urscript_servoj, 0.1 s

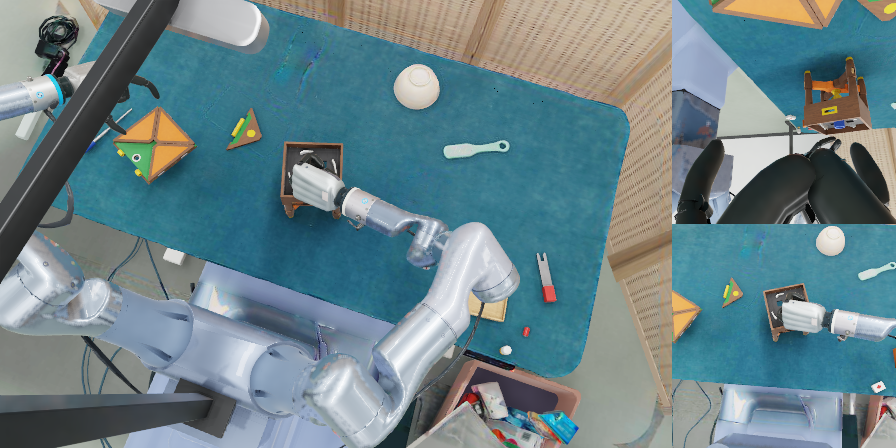R joints 65 -79 3 -79 -118 49 -43, 410 -5 180, 49 17 -85, -30 95 2, 33, tips -22 89 120, -41 115 146, -39 76 93, -50 75 74, -64 75 60. L joints -37 -44 8 -71 116 62 -70, 376 364 254, -20 -73 -65, 96 -27 0, 90, tips 17 74 141, 32 150 151, 30 72 85, 43 78 70, 57 75 56. Camera 7 -193 1224, 28 10 -95, 34 -94 0
servoj([1.1372, -1.3708, 0.0498, -1.3743, -2.0612, 0.8582, -0.7560]) # right
rq_move(175) # right
set_thumb([-0.022, 0.089, 0.120]) # right
set_index([-0.041, 0.115, 0.146]) # right
set_middle([-0.039, 0.076, 0.093]) # right
set_ring([-0.050, 0.075, 0.074]) # right
set_little([-0.064, 0.075, 0.060]) # right
servoj([-0.6518, -0.7699, 0.1324, -1.2376, 2.0186, 1.0749, -1.2141]) # left
rq_move(39) # left
set_thumb([0.017, 0.074, 0.141]) # left
set_index([0.032, 0.150, 0.151]) # left
set_middle([0.030, 0.072, 0.085]) # left
set_ring([0.043, 0.078, 0.070]) # left
set_little([0.057, 0.075, 0.056]) # left

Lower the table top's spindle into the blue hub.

servoj([1.1159, -1.2877, 0.0329, -1.4275, -2.0747, 0.8855, -0.7331]) # right
rq_move(162) # right
set_thumb([-0.022, 0.089, 0.119]) # right
servoj([-0.5931, -0.7449, 0.1103, -1.3487, 1.9306, 1.0167, -1.1224]) # left
rq_move(10) # left
set_thumb([0.017, 0.071, 0.143]) # left
set_index([0.031, 0.154, 0.150]) # left
set_ring([0.043, 0.079, 0.070]) # left
